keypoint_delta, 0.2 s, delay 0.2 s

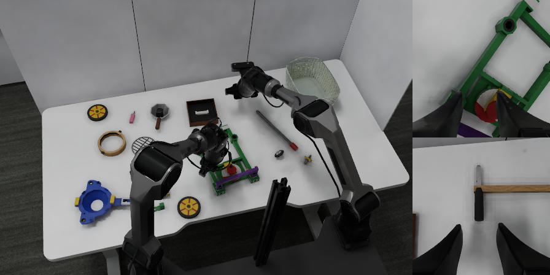R 133 1167 1035, -7 87 48, 99 0 15, 36. L 23 1142 722, 0 97 24, 51 -20 83, 35. Camera 1231, 0 81 58, 100 0 0

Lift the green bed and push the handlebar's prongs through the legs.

R501494500496499502505499502 L507503503488495517454488534
